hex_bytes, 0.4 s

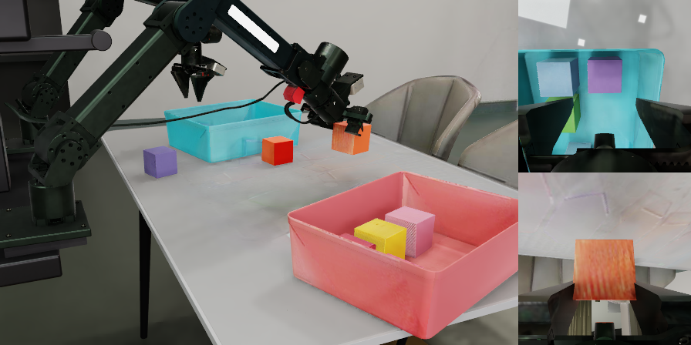R 197 278 1153, 55 62 56, -70 -2 71, 50. L -190 264 1519, -1 100 -2, -59 1 81, 74. Camera 415, 0 31 95, 100 0 0

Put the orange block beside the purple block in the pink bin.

82D59F669A508179DCECB7FF8037FF8008008003CB
